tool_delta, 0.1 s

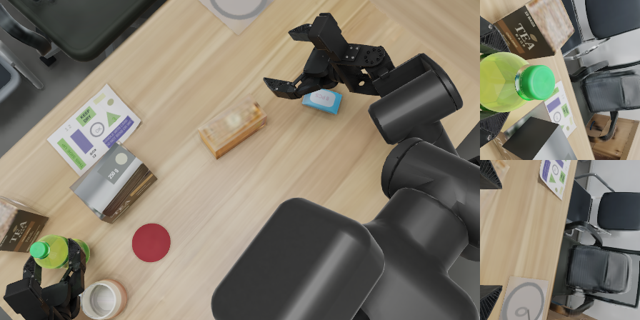R 69 878 428, -71 59 39, 46 -3 89, 108. L -371 954 42, -28 57 77, 94 -1 34, 67. Camera 1109, 0 97 23, 100 0 0

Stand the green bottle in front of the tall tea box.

L502471506506500496459
